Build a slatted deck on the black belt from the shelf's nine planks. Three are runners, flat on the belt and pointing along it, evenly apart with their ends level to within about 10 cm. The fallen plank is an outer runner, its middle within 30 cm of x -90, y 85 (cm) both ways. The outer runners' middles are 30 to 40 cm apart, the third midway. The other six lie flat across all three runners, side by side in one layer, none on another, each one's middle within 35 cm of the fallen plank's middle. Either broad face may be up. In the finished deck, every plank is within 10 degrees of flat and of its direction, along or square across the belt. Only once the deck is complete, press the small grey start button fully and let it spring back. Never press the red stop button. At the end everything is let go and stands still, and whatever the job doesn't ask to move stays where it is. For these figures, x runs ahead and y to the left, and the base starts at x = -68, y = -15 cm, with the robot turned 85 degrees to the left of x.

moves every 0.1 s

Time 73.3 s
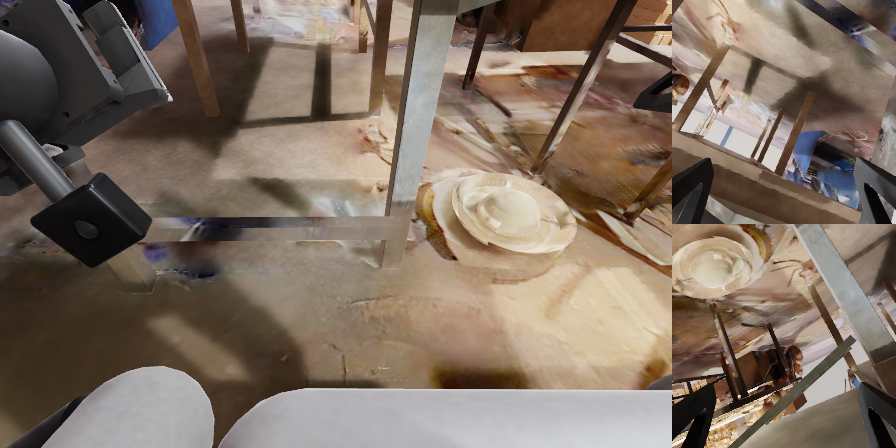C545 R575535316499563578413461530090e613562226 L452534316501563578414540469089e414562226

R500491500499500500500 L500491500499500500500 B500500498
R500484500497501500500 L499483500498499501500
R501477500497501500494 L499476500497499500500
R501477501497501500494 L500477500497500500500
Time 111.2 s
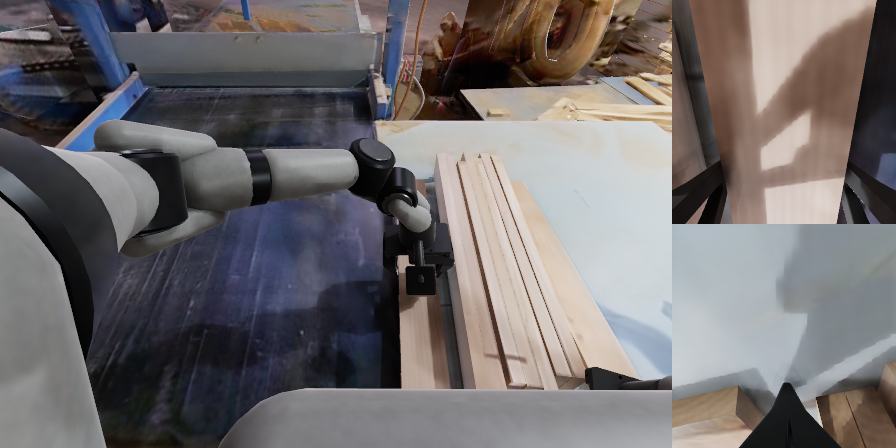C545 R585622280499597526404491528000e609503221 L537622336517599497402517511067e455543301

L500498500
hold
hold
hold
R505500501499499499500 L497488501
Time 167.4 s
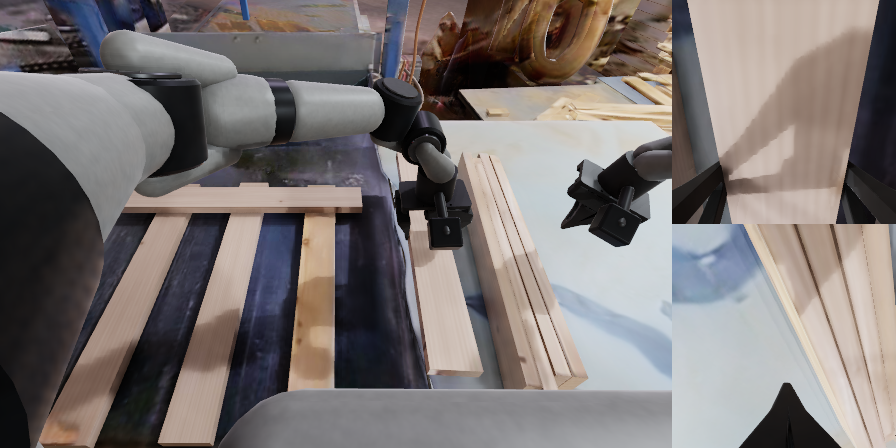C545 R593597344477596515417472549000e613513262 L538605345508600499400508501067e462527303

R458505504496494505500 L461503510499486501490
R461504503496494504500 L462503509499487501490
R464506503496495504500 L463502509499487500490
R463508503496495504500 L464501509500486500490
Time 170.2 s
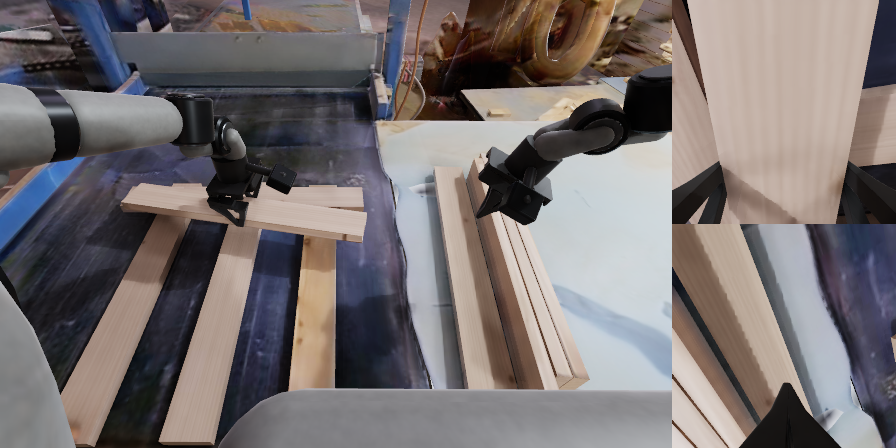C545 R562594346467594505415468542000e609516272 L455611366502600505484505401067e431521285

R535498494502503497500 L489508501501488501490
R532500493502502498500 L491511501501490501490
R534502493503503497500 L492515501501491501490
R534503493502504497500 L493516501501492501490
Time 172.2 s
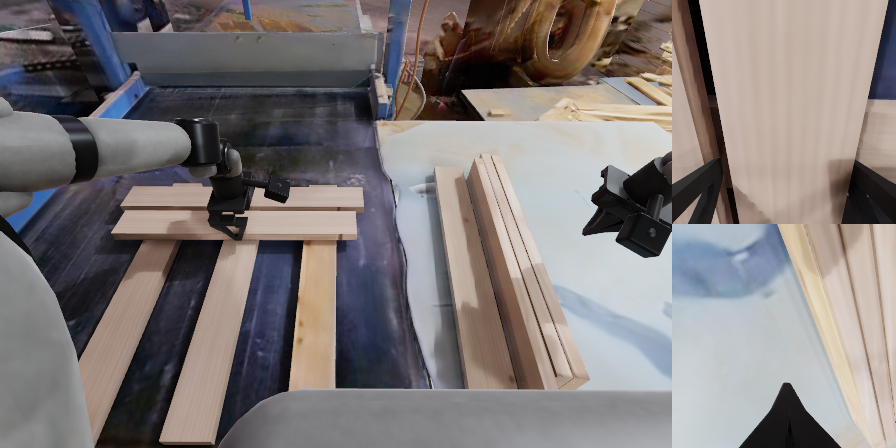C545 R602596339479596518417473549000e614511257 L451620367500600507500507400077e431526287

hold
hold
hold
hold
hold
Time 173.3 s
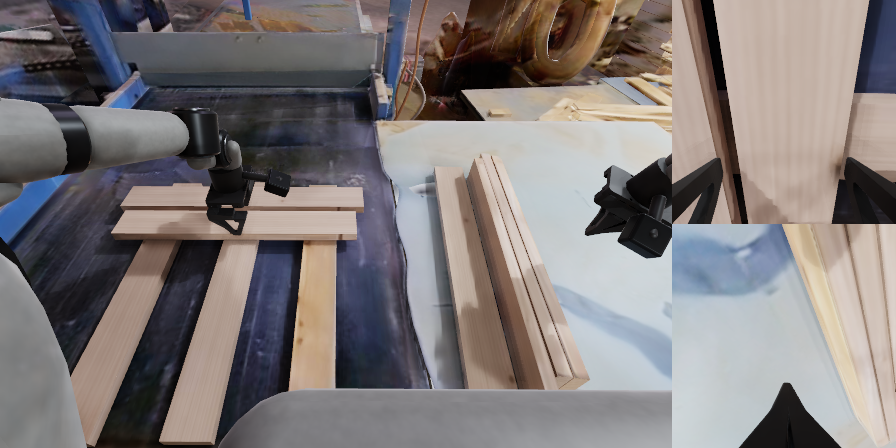C545 R603596339480596518417473550000e614511257 L452614367500600508499508400077e431523286

L525472496500512500500
L527484494499512499500
L529492490498513500500
L532494491499515500500
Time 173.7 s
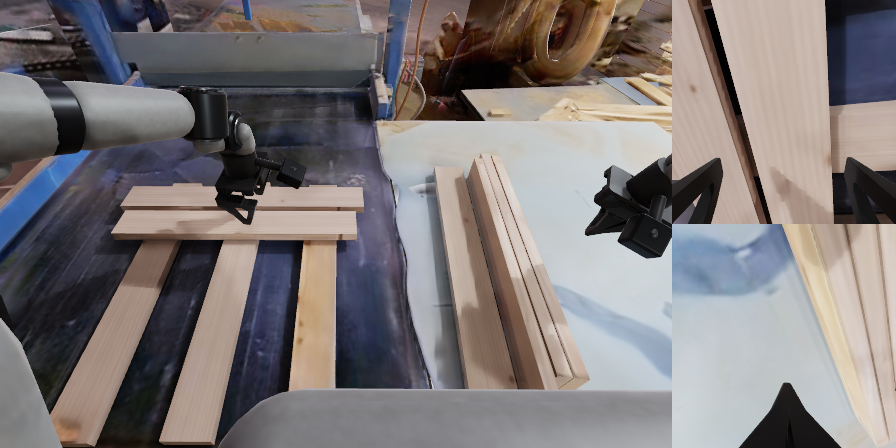C545 R603596339480596518418473550000e614511257 L459608366501600508486508401077e431519285

L533495492499514499500
L534495493499514500500
L534495492499516501500
L532495492499514500500
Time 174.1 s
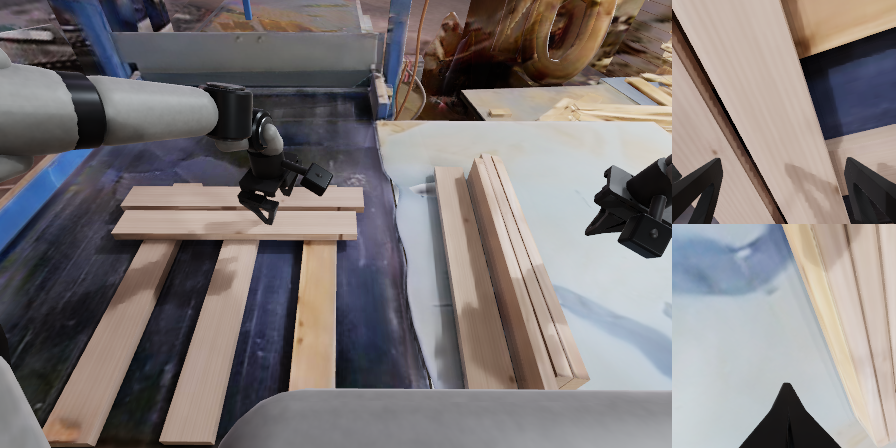C545 R603596339480596518418473550000e614511257 L474606363502600507465507407077e434518287

L534494492499514499500
L533495491499515500500
L531496491499514500500
L533495491499515500505
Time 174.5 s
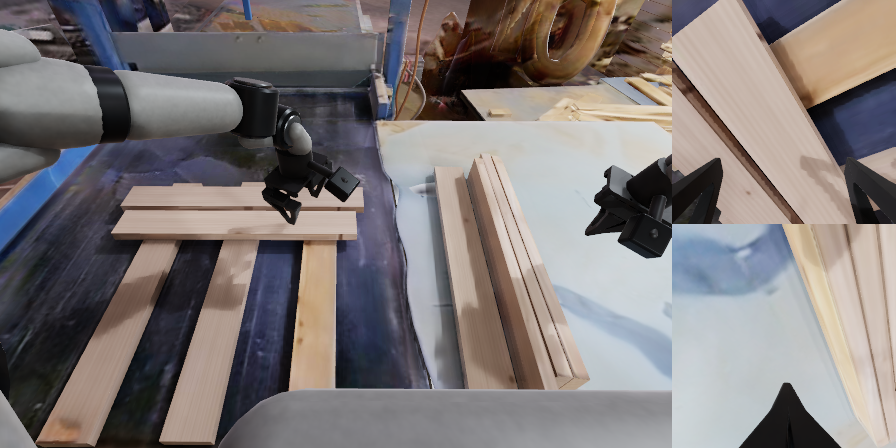C545 R603596339480596518418473550000e614511257 L485604361504600506448507415078e437518289

L534495491499516500505
L531495492499513500500
L532495492499514499500
L534494492499516500500
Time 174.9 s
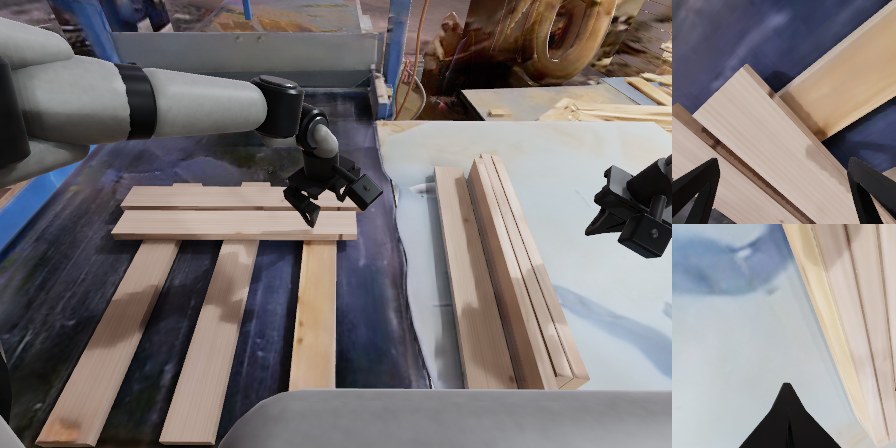C545 R603596339480596518418473550000e614511257 L497604358505600504433506426081e440519292

L530494494500513500500
L531494494500513499500
L532493493500515499500
L528494495500512500500
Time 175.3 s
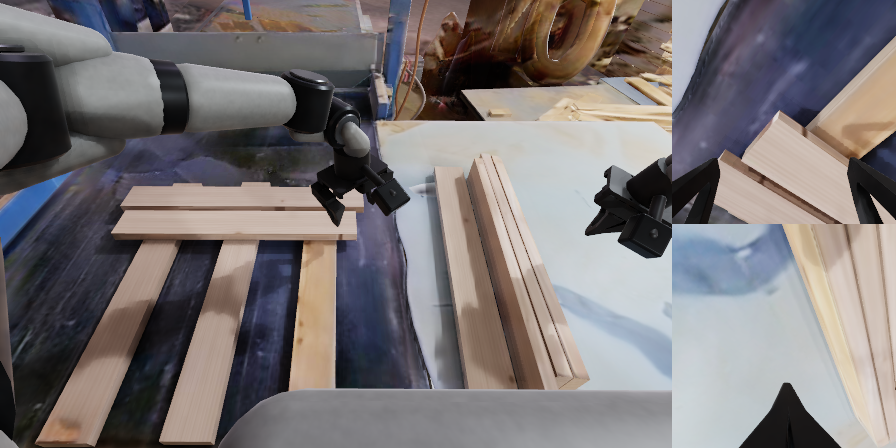C545 R603596339480596518418473550000e614511257 L510602356507600503420507441081e445520295

L531495493500513500500
L532495494500515500500
L528494495500513500500
L529495493500513500500
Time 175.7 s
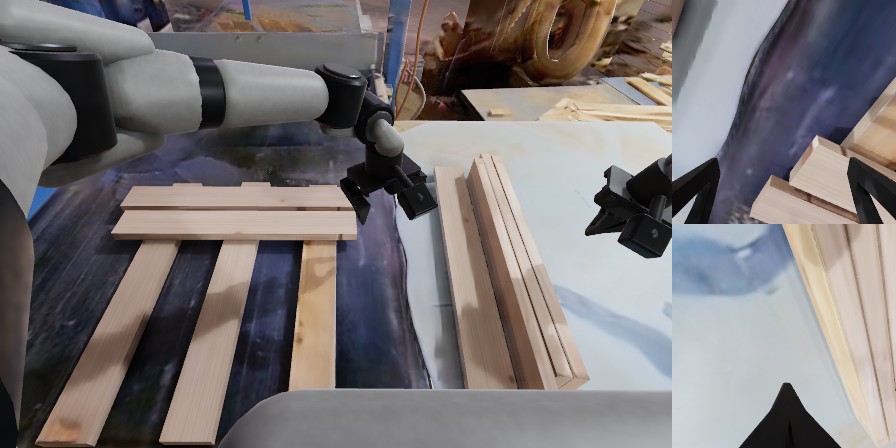C545 R603596339480596518418473550000e614511257 L522600354507600502410508457081e451521298

L531496493500514500500
L529496494500512499500
L530496493500513499505
L531495494500515500505
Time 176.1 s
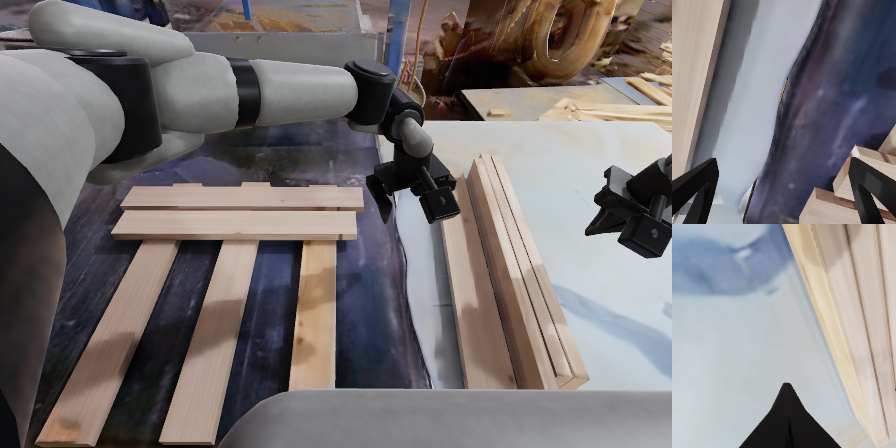C545 R603596339480596518417473550000e614511257 L533599352509600501404509474083e458523301

L528495494500512500500
L531495492500513499500
L532496493500515499500
L528496494500512499500
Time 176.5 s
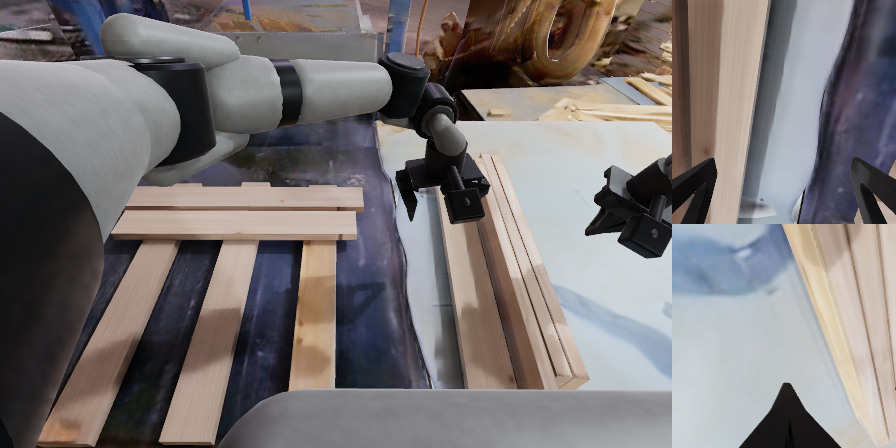C545 R603596339480596518417473550000e614511257 L545597350510599500401510492084e466526304

L528500492500512500500
L524503494500511500500
L523504495500510500500
L519502495500508499500
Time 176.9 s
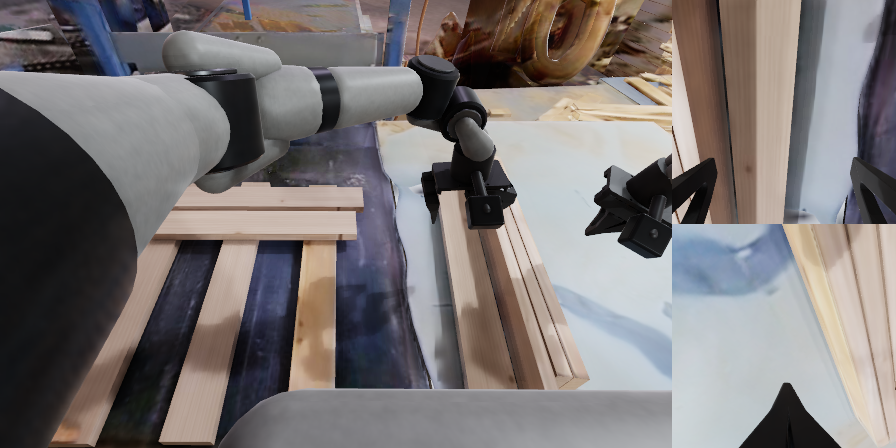C545 R603596339480596518417473550000e614511257 L554598348511599499401511507084e475528305

L511505497500504500500
L506508498
L503510499500501500500
L502508499
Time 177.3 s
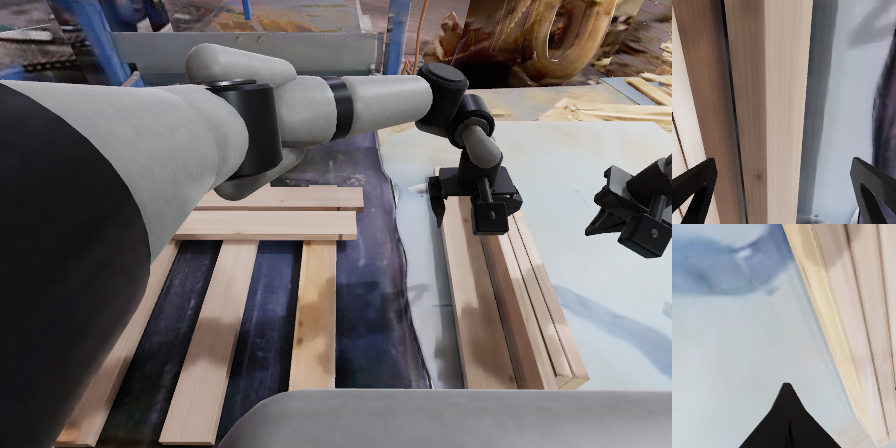C545 R603596339480596518417473550000e614511257 L556601348510599499401510509084e478530306

L502507498
L502507498
L502507498500502500500
L501507499
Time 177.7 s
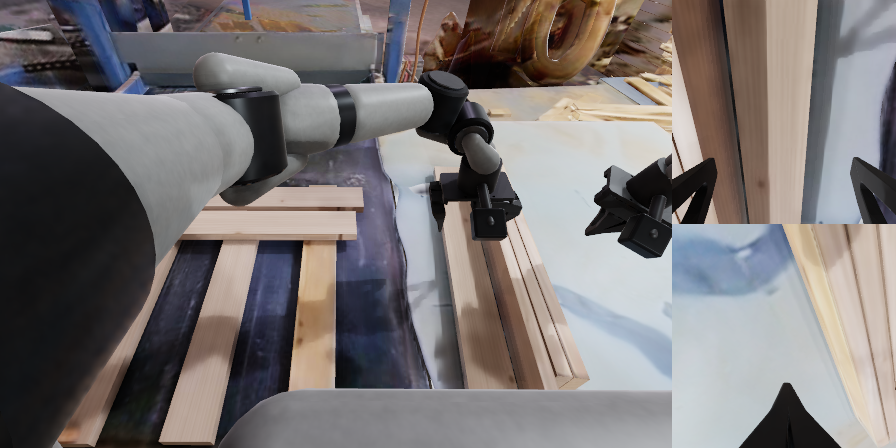C545 R603596339480596518417473550000e614511257 L557603348511599499401511510084e478532306

L501504499
L501501499
hold
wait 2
L500511499
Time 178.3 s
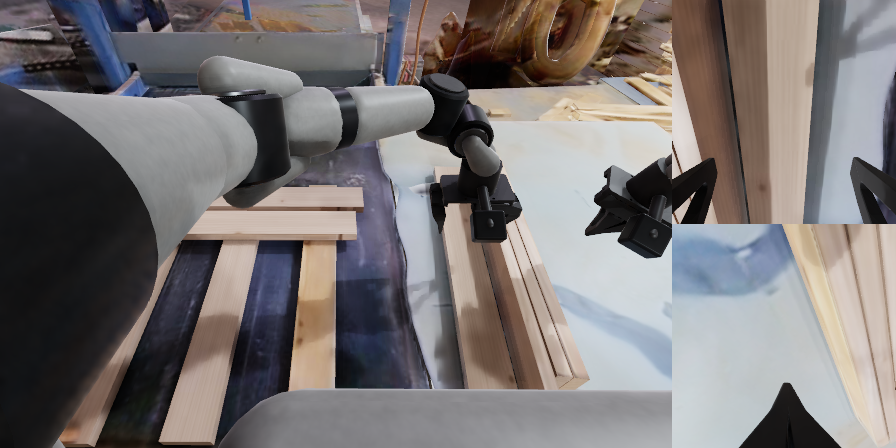C545 R603596339480596518417473550000e614511257 L558604348511599500401511511084e479533306

L502523498
L503530497
L506530497
L507526497
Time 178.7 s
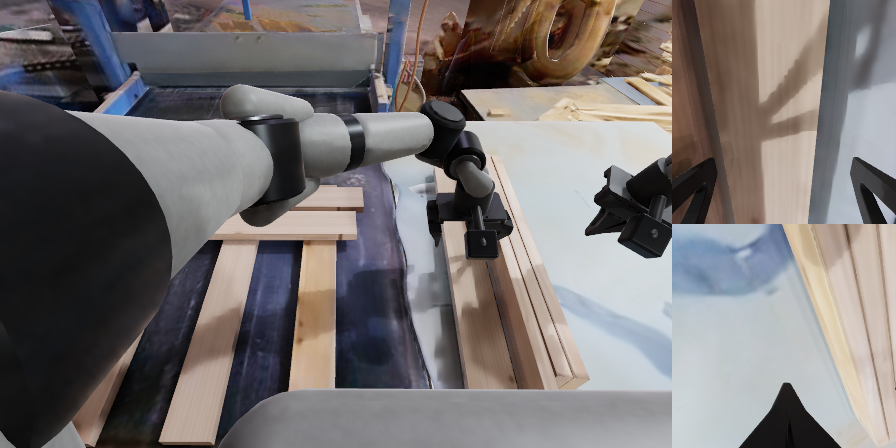C545 R603596339480596518417473550000e614511257 L559615348510599500401510510084e482538305

L506525496
L504518497
L502512498
L502506498
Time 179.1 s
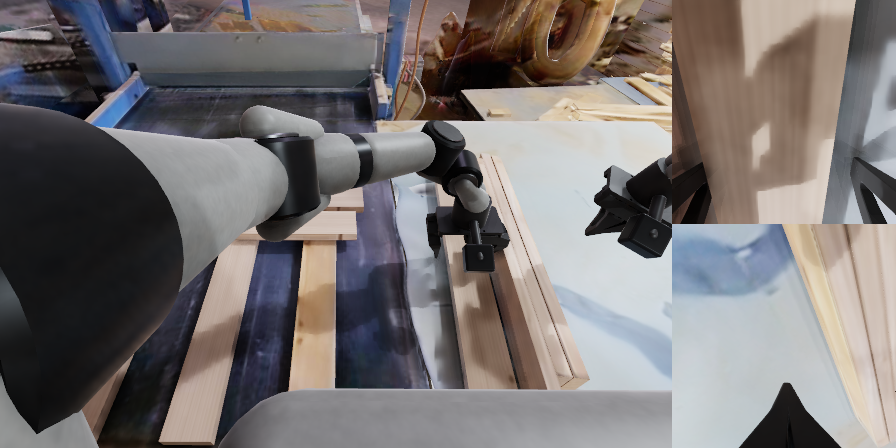C545 R603596339480596518417473550000e614511257 L560622347510599499401510510084e485542305

L502503498
L501501498499501500460
L501500498499500500460
L500500499500500500460
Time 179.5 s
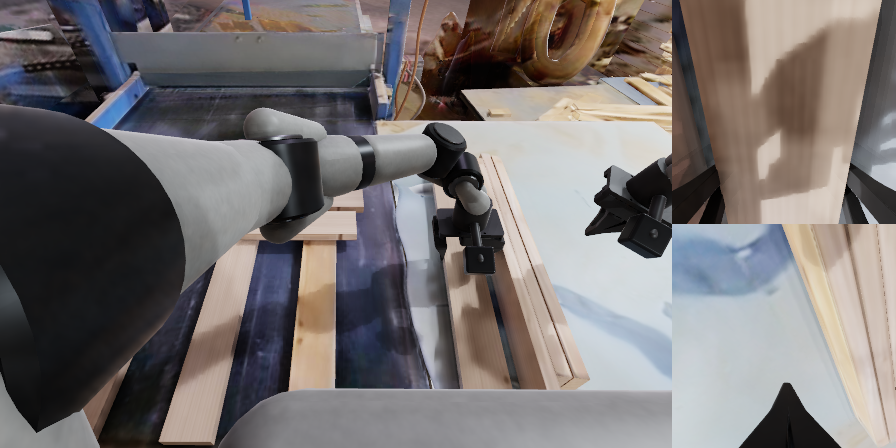C545 R603596339480596518417473550000e614511257 L560623347510599499401511511066e486542305

L500500500500500500460
L499500500500499500460
L500499500500500500460
L497487501
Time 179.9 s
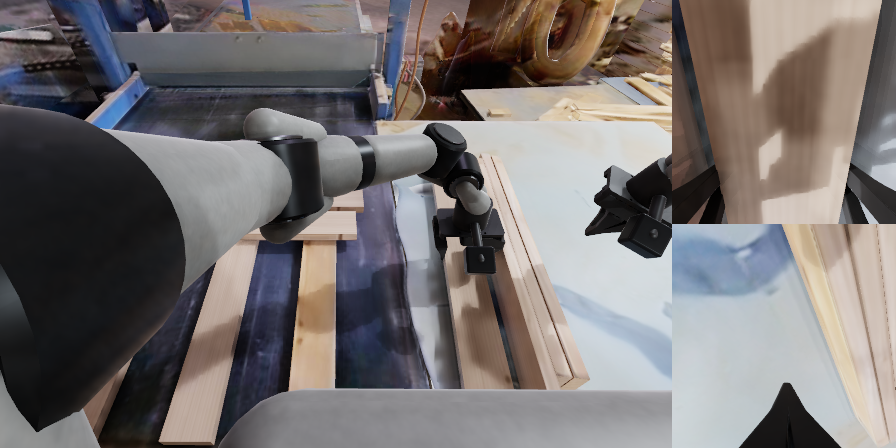C545 R603596339480596518417473550000e614511257 L560622347511599498401511511066e485541305

L493475500
L483463503501500501490
L475458506502500502490
L472467507502500503490
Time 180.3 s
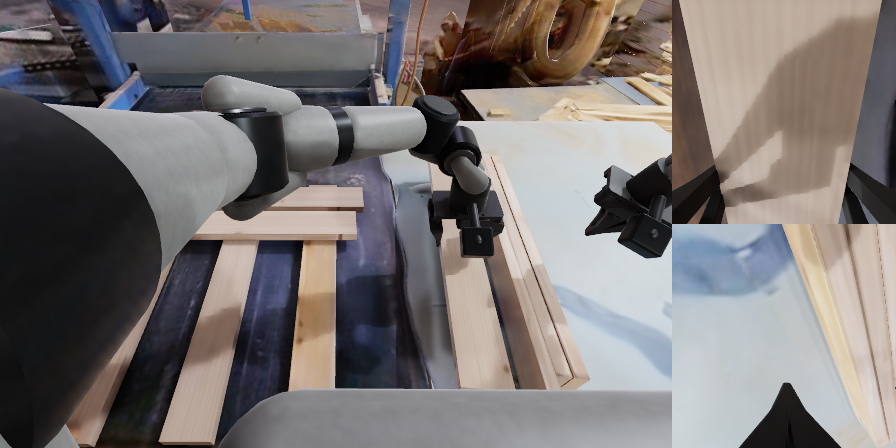C545 R603596339480596518417473550000e614511257 L554610347510600498401510511066e478535306

L474477507501499503490
L486488503
L495493501
L500496499
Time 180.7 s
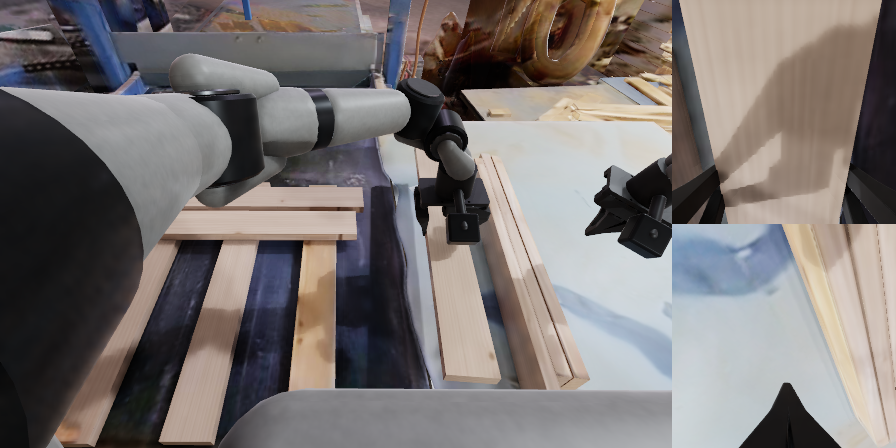C545 R603596339480596518417473550000e614511257 L549607348508600499401508509066e474532305

L502496498
L502496498
L501496498
L501497499
hold
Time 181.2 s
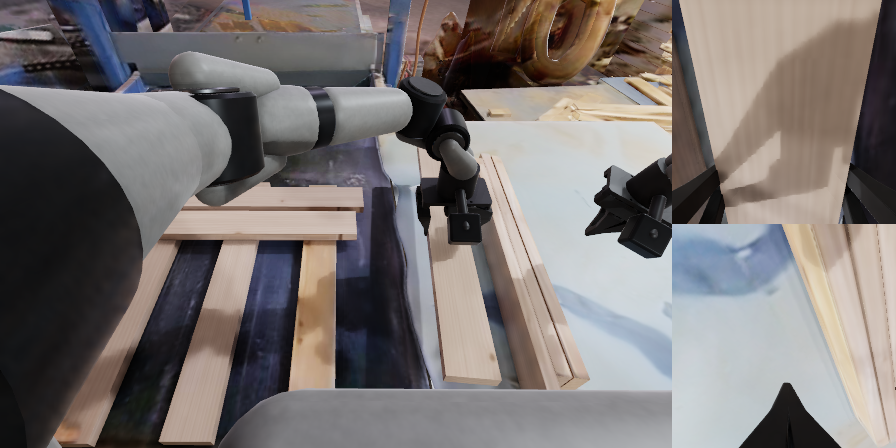C545 R603596339480596518417473550000e614511257 L549606348508600499401508511066e473531305

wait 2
R487500502498498501500 L487500500500496501490
R473502503497496503500 L475500500500491501490
R463503504496495504500 L463500502500487500490
R460503503495494504500 L459501503499486500490
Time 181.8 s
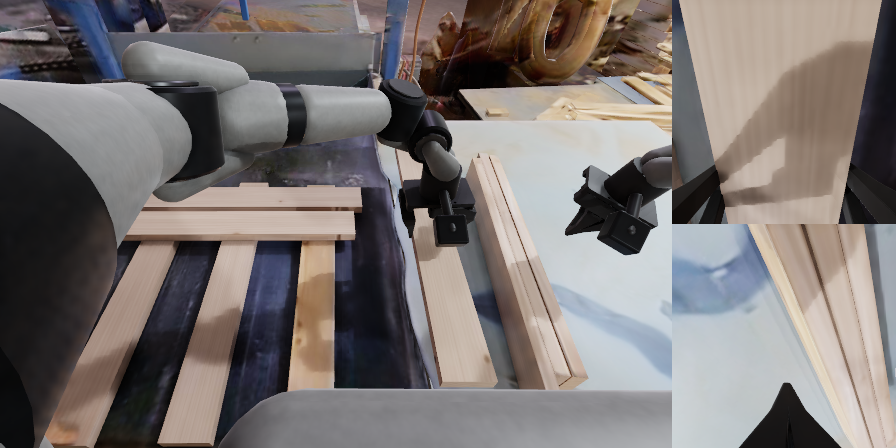C545 R594597340475596514417472548000e613513260 L540606347507600499400507499066e465529304

R462503503495494504500 L460500503499486500490
R464504503496494504500 L461500503500486500490
R466505502497494504500 L462499502500486499490
R468506502497495504500 L462500502499486500490
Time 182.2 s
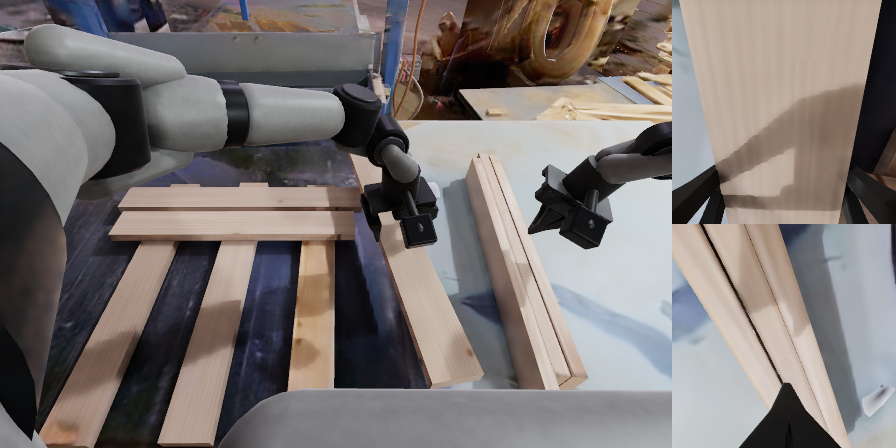C545 R580599342469595508415468543000e612515265 L525607347506600498402506481066e452525300

R476511501497497503500 L461500503499486500490
R485515501498498501500 L462499502500486500490
R491516501498499500500 L462499501500486500490
R495511501 L462499502500486500490
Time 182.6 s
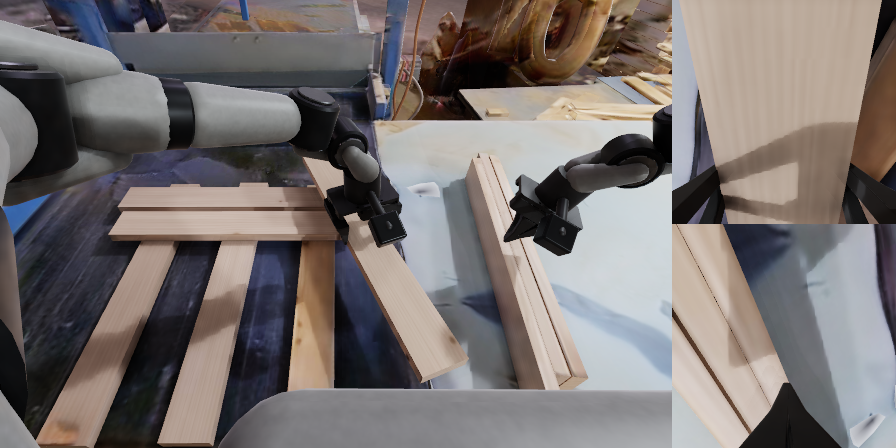C545 R573604342466594504415467540000e611519269 L510607347506600498407505463066e443522294

R500507501 L461500502500486499490
R503504502 L462500502500486499490
R503504501 L461500501500486500490
R502505500 L461499501500486500490
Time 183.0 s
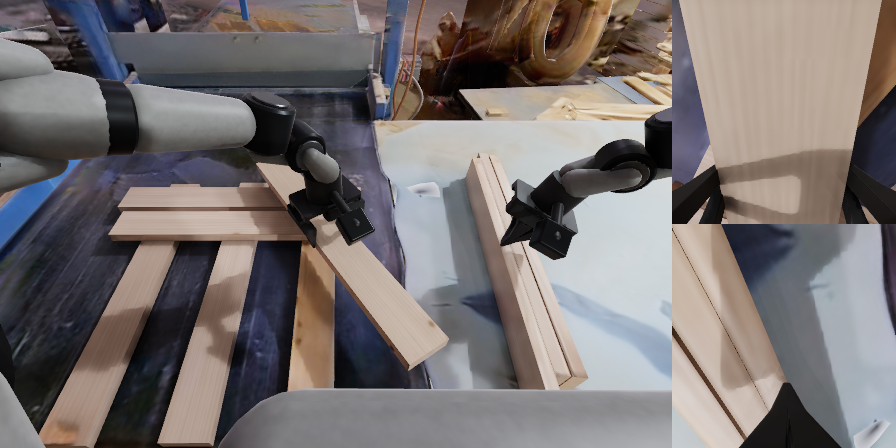C545 R573606342466594504414468540000e611520270 L495608346507600498416505447066e435519288

R502505499 L462499501500486500490
R499505498 L462499502500486500490
R497507496 L462500501499486500490
R496508495 L463500501500487500490
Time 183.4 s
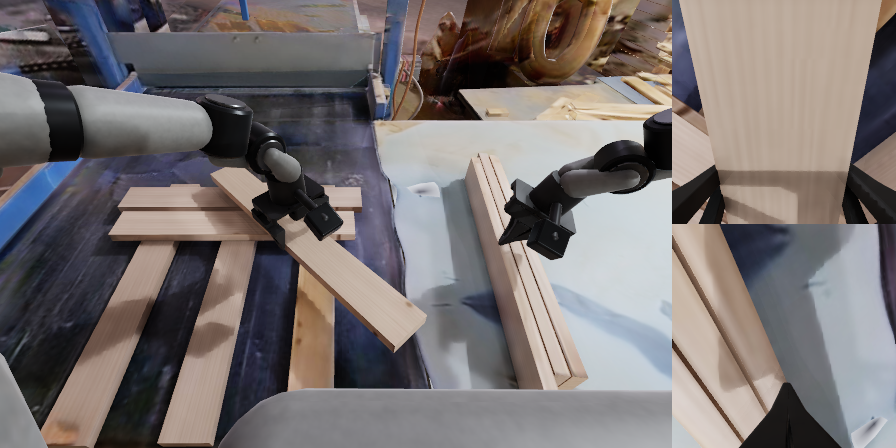C545 R572606342466594505415467541000e611520270 L481608346507600498427504432066e430517282

R488508495 L463501501500484500490
R481508494 L462502501500481501490
R484508493 L475502501500488501490
R486498496 L478502501501488501490
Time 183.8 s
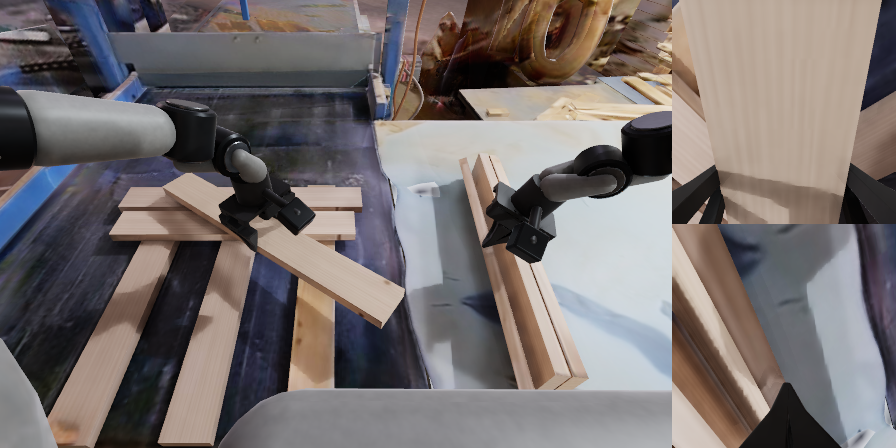C545 R564607341465594505415466541000e610520271 L469608346506600499442502419066e426515277

R486487502 L476504500501483501490
R485475506 L473505500502479501490
R485468507 L475506500502480501490
R501469505 L481507499501481501490
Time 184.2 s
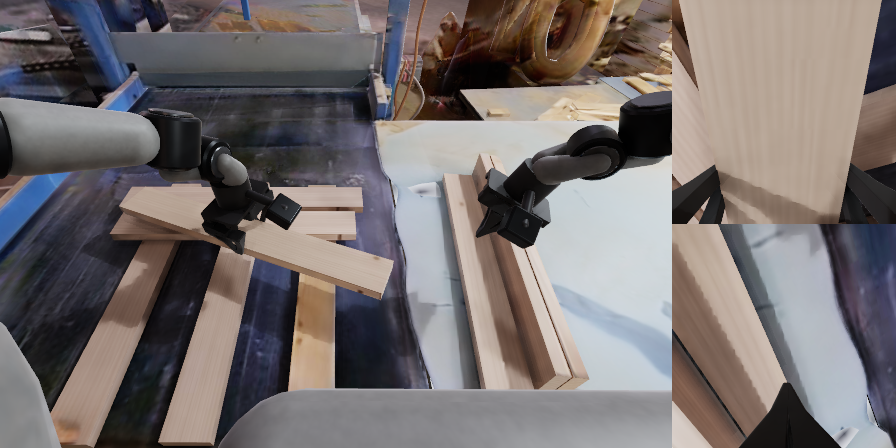C545 R560599342466594503415468541000e609517270 L460610347504600502465504406066e424515274

R517472503 L482507499502481502490
R530482501502501498500 L484506499502483501490
R543492503503504496500 L486505500502484501490
R539497501502504497500 L488505500502487501490
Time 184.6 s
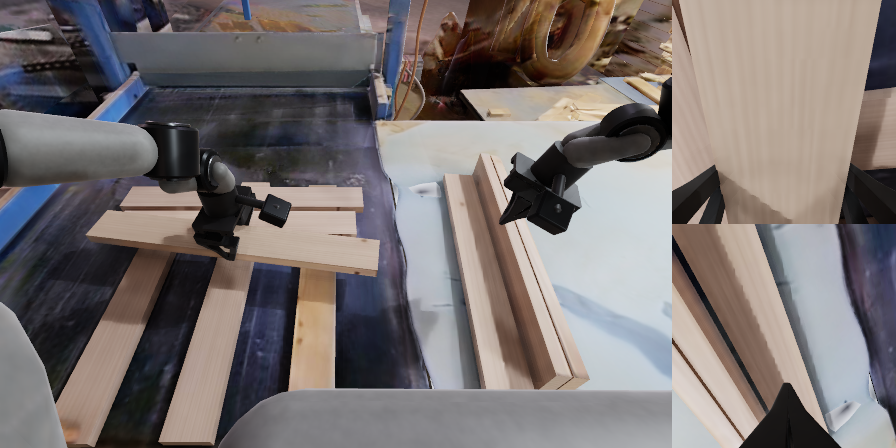C545 R570594343469595506415469542000e610514267 L454613346501600505487505401066e423516274

R537498502502503497500 L491508501502490501490
R537501501502503497500 L492512501501490500490
R536502501502504497500 L492513501501491500490
R537502500502504498500 L495513502501495500490
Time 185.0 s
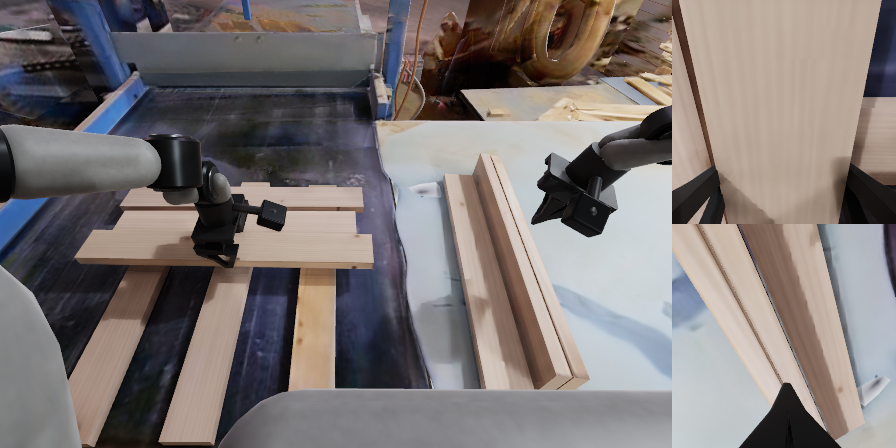C545 R583594343473596510415471545000e612513264 L452617345501600505499505400066e423518274

R538501501503503498500 L496513503
R537502500502503497500 L498512504
R533502499501503497500 L499506504501499501514
R527501500502503498500 L498501504501499501513
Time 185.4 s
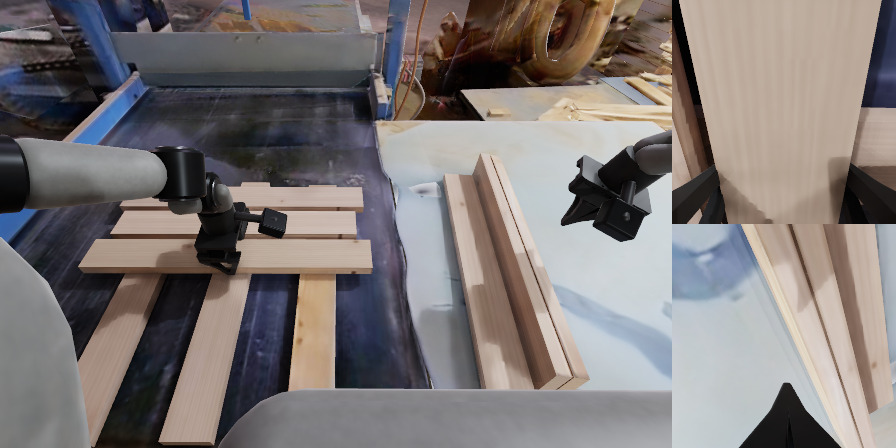C545 R596595344476596514416472547000e613513263 L452621345501600505500505400071e423520275

R524500500502502499500 L497499505502500501512
R521500499501502499500 L497500503
R517500499 L496501502
R510500499 L497501501
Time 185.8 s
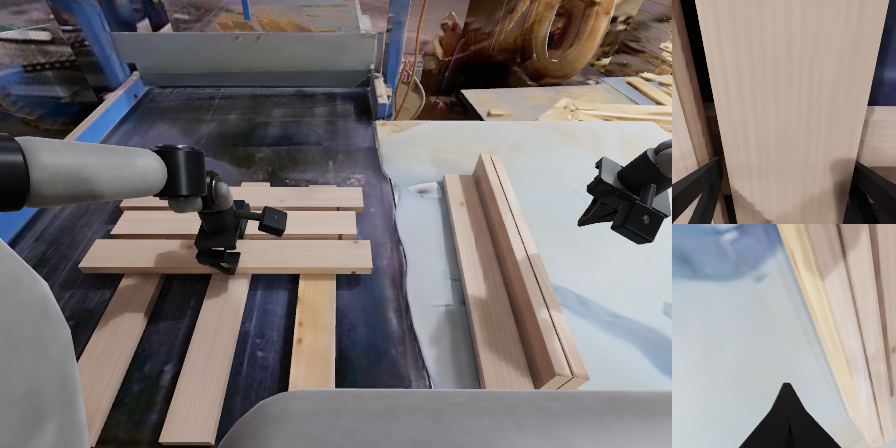C545 R603596344478596516417473548000e613514262 L452620346501600506500506400077e423520275

R509499500500501499500 L497501501
R508499500 L498500501
R510499500
R510499499501501500500
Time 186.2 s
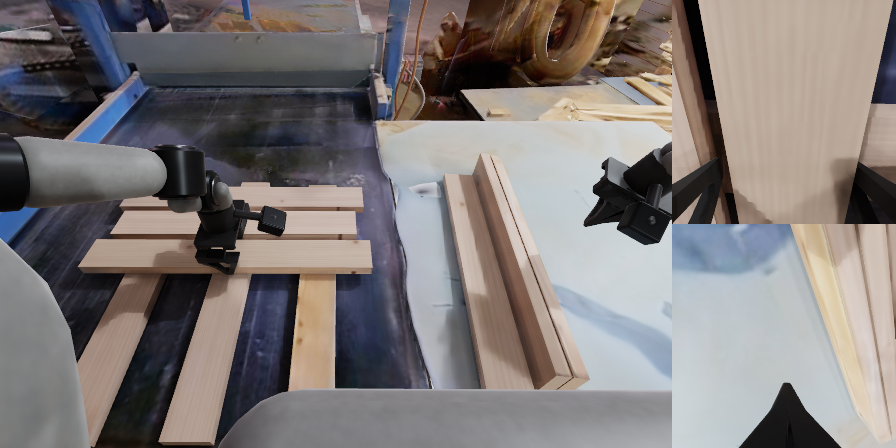C545 R606596344479596517417473549000e613514262 L451620346500600507500507400077e423520275

R509499499
R510499500
R507498500
R503499499
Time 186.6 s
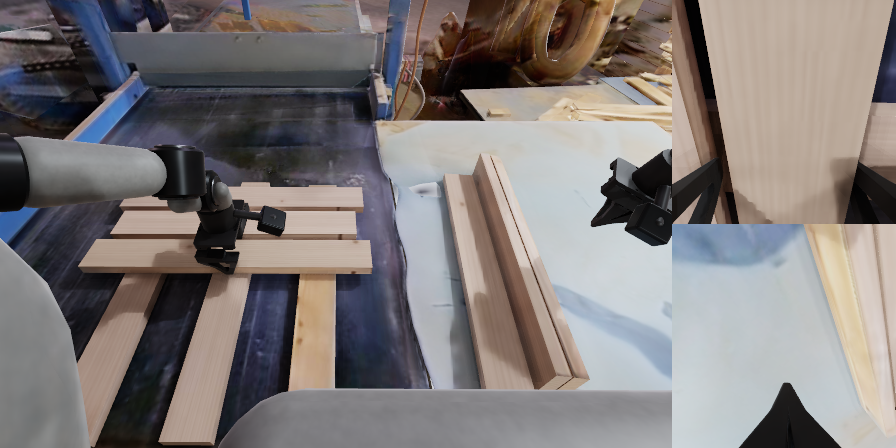C545 R608596344479596518417473549000e614514262 L451620346500600507500507400077e423520275

hold
hold
L500483500
L501466500
L515464500500506500500
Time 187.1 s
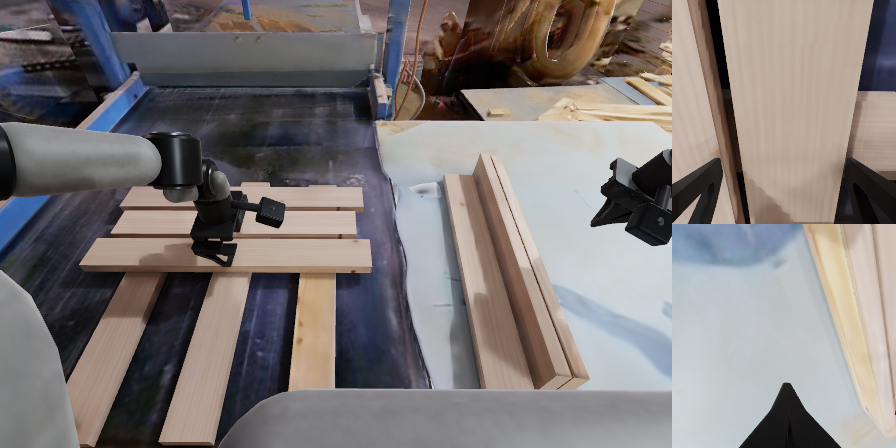C545 R608596344479596518417473549000e614514262 L452613347499600508499508400077e423517274

L528473499500511499500
L530485496498512499500
L535491496498514499500
L538493496499516500500
